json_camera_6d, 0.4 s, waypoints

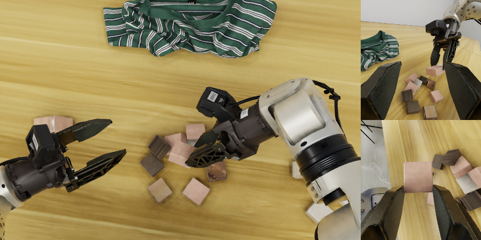R 22 49 677, -71 40 58, 33 -54 77, 30. L -93 26 630, 89 -42 16, 44 73 -53, 50. Camera 774, 0 -32 -95
{"right": {"position": [0.022, 0.049, 0.677], "rotation": [-0.623, -0.741, -0.252, 0.331, -0.541, 0.773], "gripper": 0.030}, "left": {"position": [-0.093, 0.026, 0.630], "rotation": [-0.105, -0.540, -0.835, 0.435, 0.730, -0.527], "gripper": 0.050}}

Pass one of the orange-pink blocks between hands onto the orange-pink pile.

{"right": {"position": [0.015, 0.045, 0.658], "rotation": [-0.360, -0.909, -0.209, 0.300, -0.325, 0.897], "gripper": 0.000}, "left": {"position": [-0.078, 0.037, 0.630], "rotation": [-0.085, -0.405, -0.910, 0.440, 0.804, -0.399], "gripper": 0.050}}
